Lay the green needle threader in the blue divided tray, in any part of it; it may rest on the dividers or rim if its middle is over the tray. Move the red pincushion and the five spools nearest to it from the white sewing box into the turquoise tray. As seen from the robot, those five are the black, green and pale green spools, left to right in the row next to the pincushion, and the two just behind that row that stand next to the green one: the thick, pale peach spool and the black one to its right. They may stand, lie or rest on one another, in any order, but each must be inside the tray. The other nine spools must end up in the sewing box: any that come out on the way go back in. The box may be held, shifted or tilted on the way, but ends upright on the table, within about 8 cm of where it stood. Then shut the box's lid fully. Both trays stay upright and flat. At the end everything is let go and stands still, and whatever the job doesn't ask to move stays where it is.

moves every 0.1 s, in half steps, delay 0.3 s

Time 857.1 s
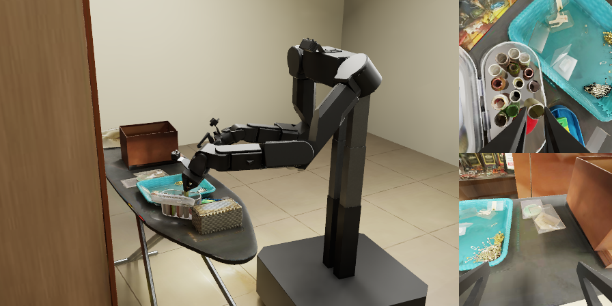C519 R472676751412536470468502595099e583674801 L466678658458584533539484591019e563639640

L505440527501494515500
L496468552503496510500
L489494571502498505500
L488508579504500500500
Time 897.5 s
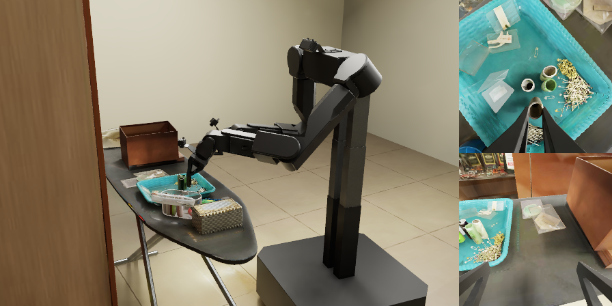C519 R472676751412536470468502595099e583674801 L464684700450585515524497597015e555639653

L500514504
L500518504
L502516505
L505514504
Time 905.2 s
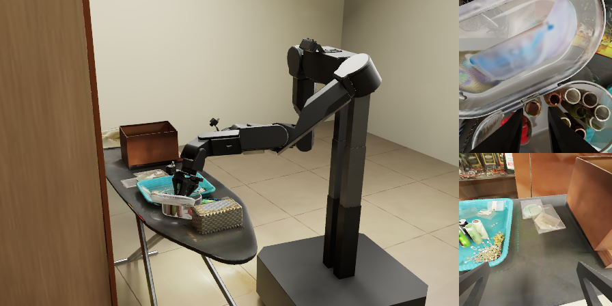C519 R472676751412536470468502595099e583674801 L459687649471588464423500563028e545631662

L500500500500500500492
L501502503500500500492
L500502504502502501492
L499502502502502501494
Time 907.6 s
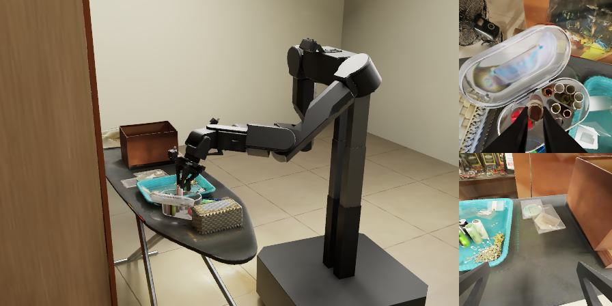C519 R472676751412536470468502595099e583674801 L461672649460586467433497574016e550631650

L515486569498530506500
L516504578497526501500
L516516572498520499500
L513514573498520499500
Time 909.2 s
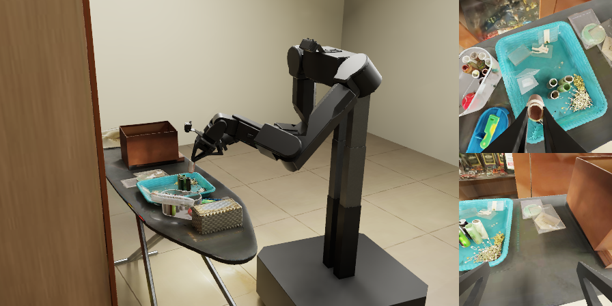C519 R472676751412536470468502595099e583674801 L468665693440580496492499600016e555637649

L499570519498508482500
L498574510496506482500
L502550511499504487500
L501540509499502491500
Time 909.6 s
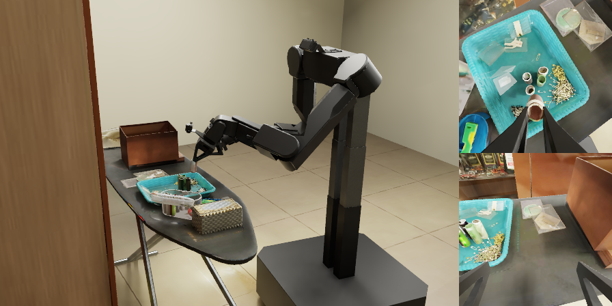C519 R472676751412536470468502595099e583674801 L469670703444583504506499600016e554638653

L500538513501504492500
L501542513499502491500
L502538511499502491500
L504530512500502494500
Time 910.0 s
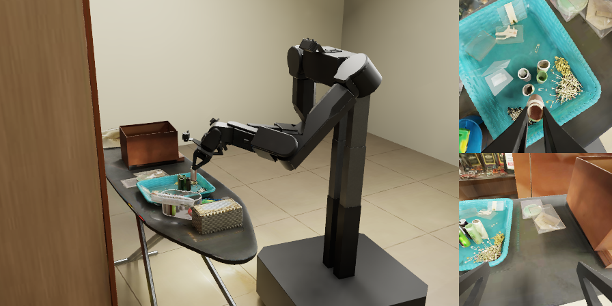C519 R472676751412536470468502595099e583674801 L468678703450586504510500600016e553638655

L505526510
L505526510
L507530511
L507530511
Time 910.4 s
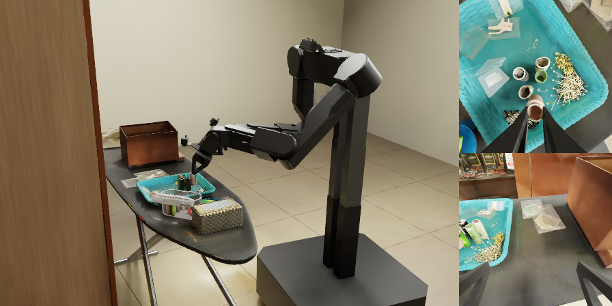C519 R472676751412536470468502595099e583674801 L468683704452588504511501599016e552638656

L507526511
L506520513
L506514513
L506512513
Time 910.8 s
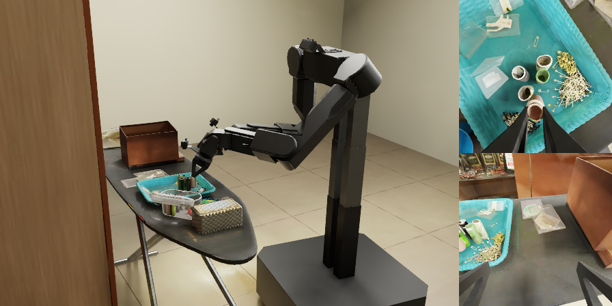C519 R472676751412536470468502595099e583674801 L468685703452588504511501599016e553639656

L506512513
L506512513
L505510510
L502506505
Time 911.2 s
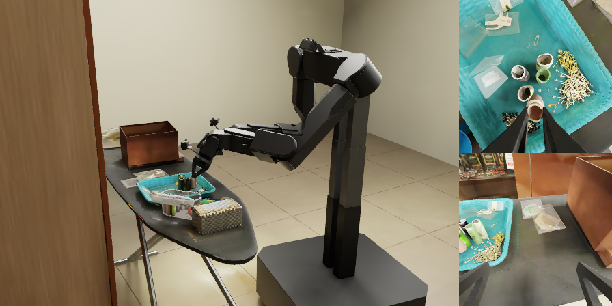C519 R472676751412536470468502595099e583674801 L468686704453588504511501599016e553639657

hold
hold
hold
L499500502501500498516
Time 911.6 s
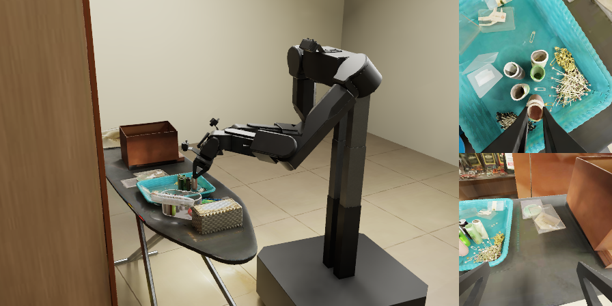C519 R472676751412536470468502595099e583674801 L468688705454588505511500599016e553640658

L500500500501500498516
L499498497500500500510
L499496497
hold
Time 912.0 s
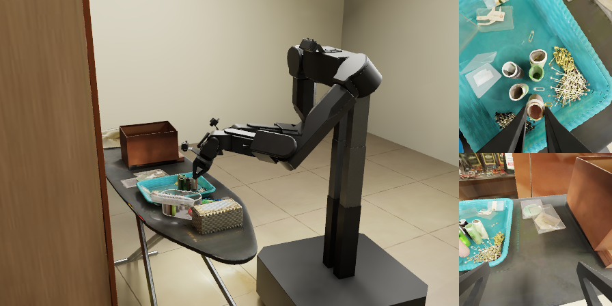C519 R472676751412536470468502595099e583674801 L469688705454589505511500599025e553640658

L499496497
L499478497500496504500
L501460498502494507500
L501436496502488518495
L500422487504480525495
L506450460505478515495
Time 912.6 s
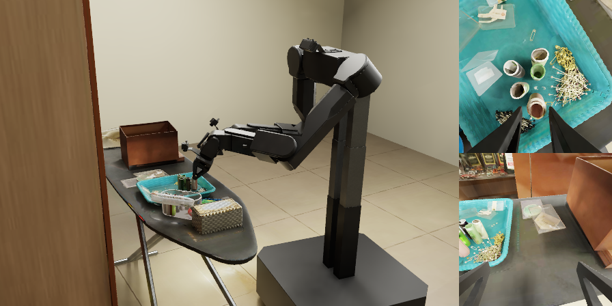C519 R472676751412536470468502595099e583674801 L469687706454589505509500600030e553640658

L508480437505476504500
L504494431502476501500
L503496429500476500500
L505496429502476501500
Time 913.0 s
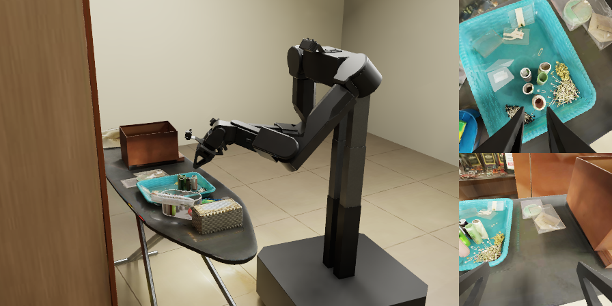C519 R472676751412536470468502595099e583674801 L469676702445583500496498600024e554641656

L503496422502476501500
L506500415501474498500
L503500416501472498500
L502498420500474500500
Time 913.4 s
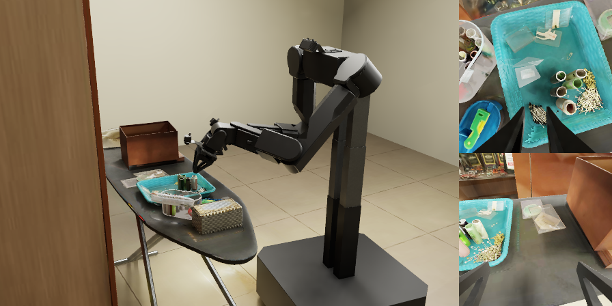C519 R472676751412536470468502595099e583674801 L470675689447584492479496598024e557641652

L503500412499472497500
L502500407499470497500
L500496408498472499500
L500494408498472499500
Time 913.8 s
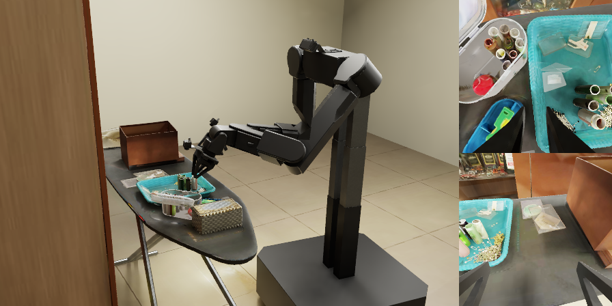C519 R472676751412536470468502595099e583674801 L471675676450585485463494593024e559641648

L498490408498472499500
L495486411498474499500
L494482436499482502500
L496488447500486500500
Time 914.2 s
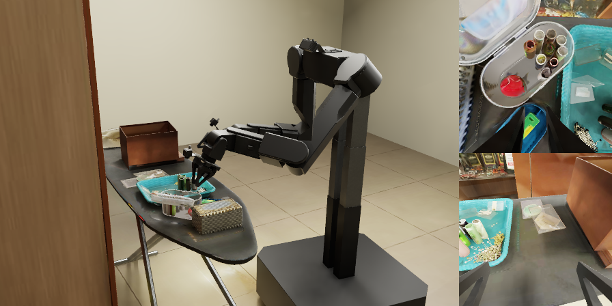C519 R472676751412536470468502595099e583674801 L473678662456587477447495584024e561640645

L497496452499486497500
L496496447499486497500
L496492454501488498500
L496496464501492496500
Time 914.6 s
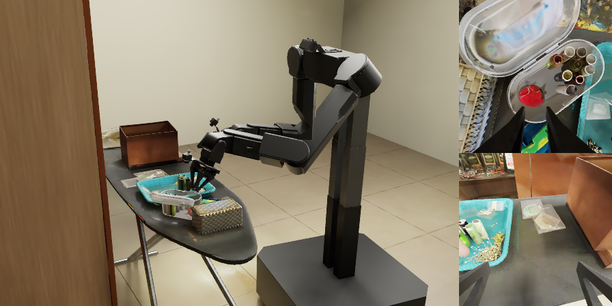C519 R472676751412536470468502595099e583674801 L473678652460588473438495578024e561639644

L494498470500494496500
L495500475500496494500
L494500481502498494500
L494498481501498496500
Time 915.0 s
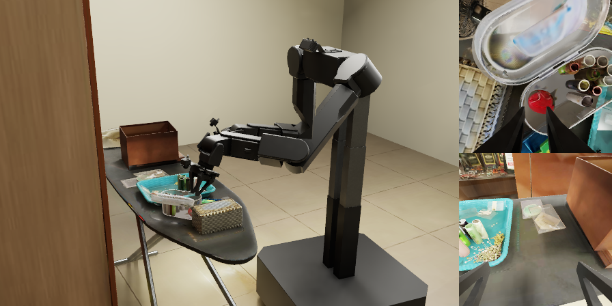C519 R472676751412536470468502595099e583674801 L473680647464589472434497575024e560638643

L494498483501498496500
L493492485
L492486486
L492484488
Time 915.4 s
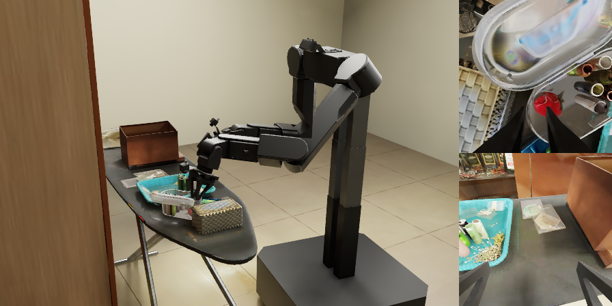C519 R472676751412536470468502595099e583674801 L474683645469591473433500575024e559637643

L491484490
L491484490
L494488493
L497494497
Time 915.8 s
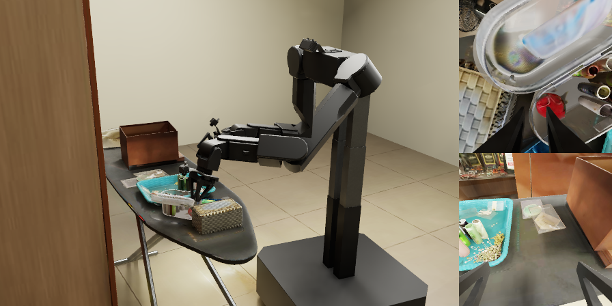C519 R472676751412536470468502595099e583674801 L474683644470592473433500574024e559637643

L501500498
hold
L501504498500496500500
L503508499
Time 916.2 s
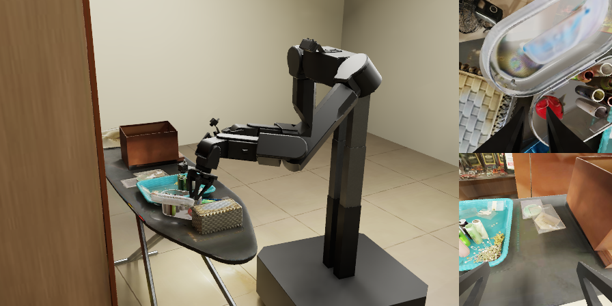C519 R472676751412536470468502595099e583674801 L473682643469591473433500574024e559636643

L503518497
L501526503
L504526506
L506526513
L507530511
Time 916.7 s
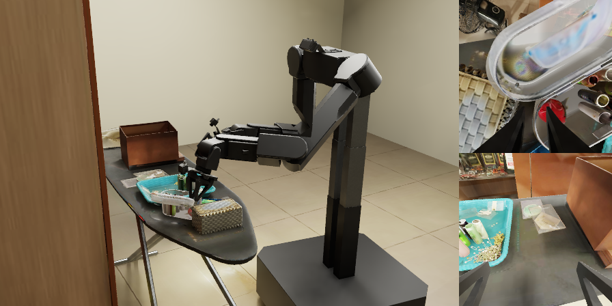C519 R472676751412536470468502595099e583674801 L472682641469591471431500573024e559636643

L508534512
L513534511
L512534513
L512536513
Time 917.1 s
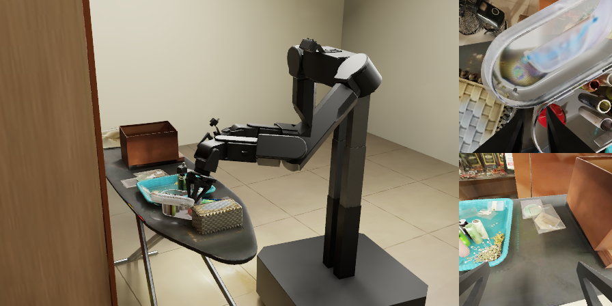C519 R472676751412536470468502595099e583674801 L471684641468590471431499573024e558636643

L512534513
L513528511501500496495
L511524510501500496495
L508520512501500496494
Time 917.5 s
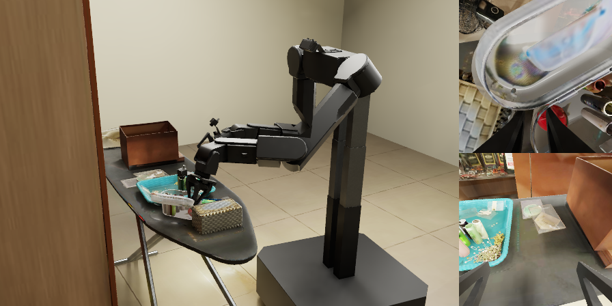C519 R472676751412536470468502595099e583674801 L472686641469590471431499572024e558637644

L511520510501500496494
L509518510501500498494
L509516510501500498495
L509516510501500498495
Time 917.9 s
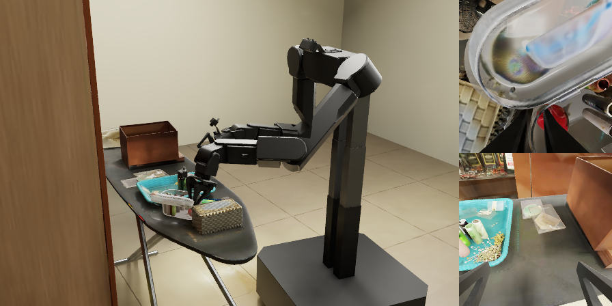C519 R472676751412536470468502595099e583674801 L472687641469591471431500572016e558638645

L504510506501500498495
L502506505501500498495
L503504503500500500495
L501504503500500500495
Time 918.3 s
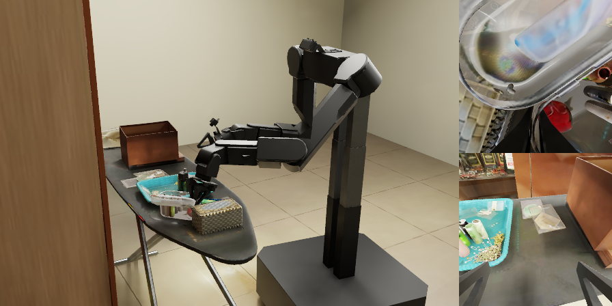C519 R472676751412536470468502595099e583674801 L473689642470591471431500572007e559638645

L503504503500502500507
L502504505
L503506503
L504506501
L503506503
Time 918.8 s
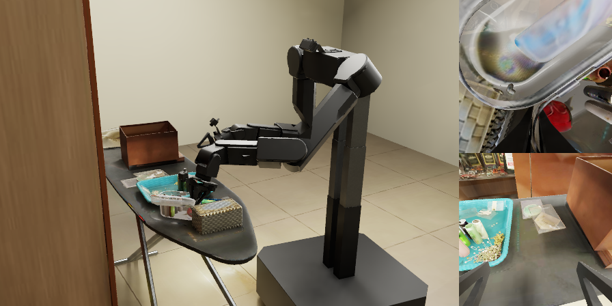C519 R472676751412536470468502595099e583674801 L472689642470591471431500572007e559638645

L503504503
L503504503
L503504503
L501498503501500498490
L501490503
L496474500500498500494
L489456496497496503494
L484434492498500506494
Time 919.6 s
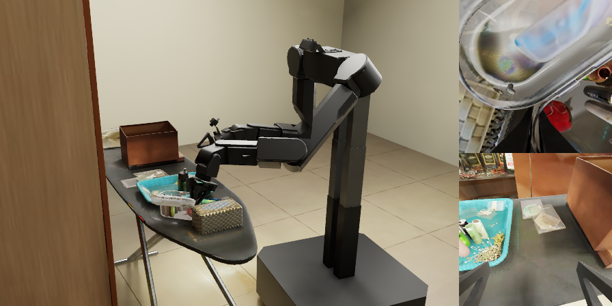C519 R472676751412536470468502595099e583674801 L473689642470591472431500572007e559638645

L479414488501504509495
L469404491497512509495
L470408484491518507495
L476428491486524508495
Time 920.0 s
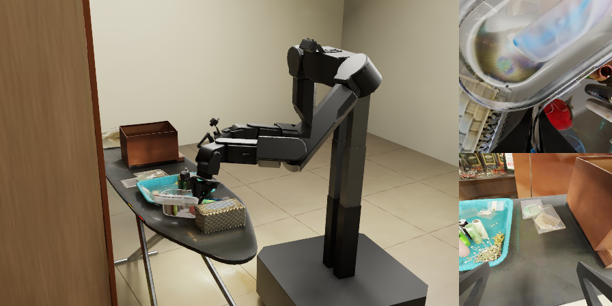C519 R472676751412536470468502595099e583674801 L475687645474593475429499571007e558637645

L481444493485526507495
L485454490483530505495
L481454489483532506495
L481452489486534508495
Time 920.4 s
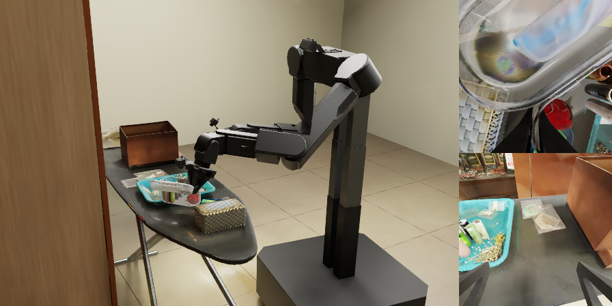C519 R472676751412536470468502595099e583674801 L472678647471593477439501580007e558633641

L484452492489536507495e507460458
L488456491492536505495e508458454
L488452487489538507495
L488456491494538504495
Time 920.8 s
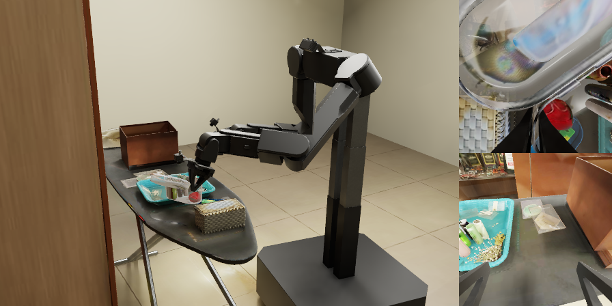C519 R472676751412536470468502595099e583674801 L471676648466592479461507592006e560631637

L488460491494538504495
L485456488493536506495
L488456487494536504495
L486454486492536504495
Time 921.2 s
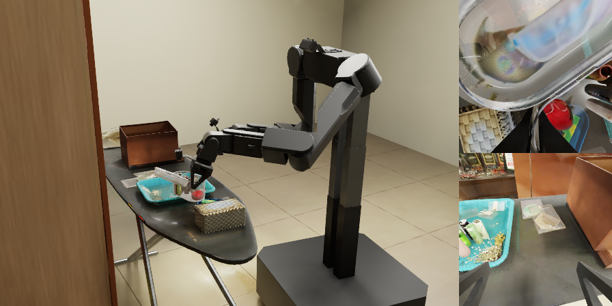C519 R472676751412536470468502595099e583674801 L471675650462591487488509599006e562627630

L483454483492536504495
L480454480490534503495
L483456472486530503495
L483454472482530502495
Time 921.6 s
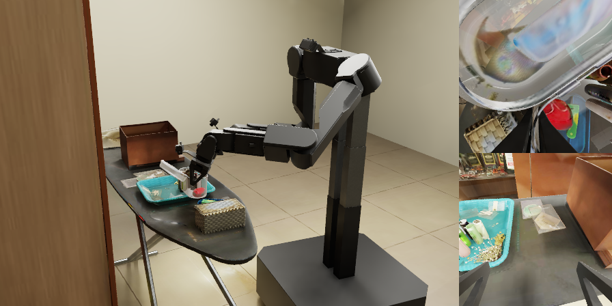C519 R472676751412536470468502595099e583674801 L471672653460591498518510598006e563622626

L482454474480530501495
L475450476477530504495
L472450477476530506495
L472450483474528507495
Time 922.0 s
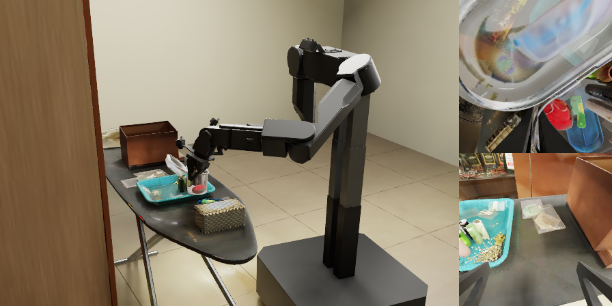C519 R472676751412536470468502595099e583674801 L469668654461592502544517588006e561616625

L471450485471526509495
L470450502473528509495
L467450509472528511495
L466450511471528515495
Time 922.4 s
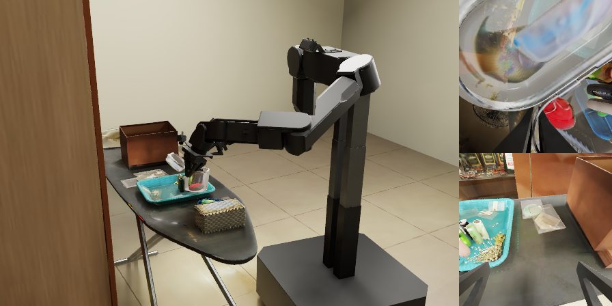C519 R472676751412536470468502595099e583674801 L467663651459591496562530573006e558608625

L466450511470526517495
L467450520468524516495
L467446532470526519495
L464446544471526521495
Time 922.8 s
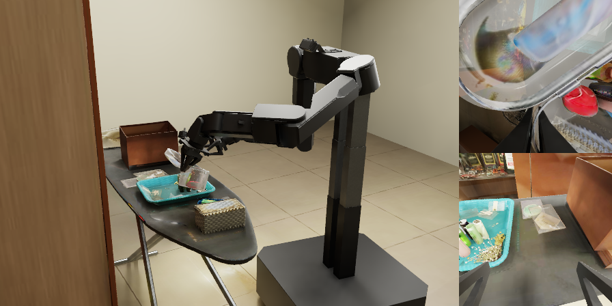C519 R472676751412536470468502595099e583674801 L462660653452587488571546552006e554603627

L465450543468522522495
L460456545468520522495
L459458549470518523495
L455462552469516527495e471498538
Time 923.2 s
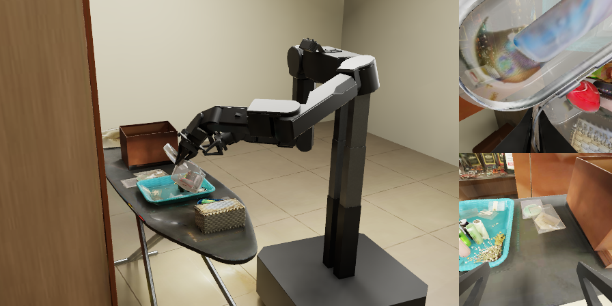C519 R472676751412536470468502595099e583674801 L457655658441578477572563529006e550600631

L453466551469514527495e471504543
L458486557474510524495
L462506552472506524495
L474518542475502523495
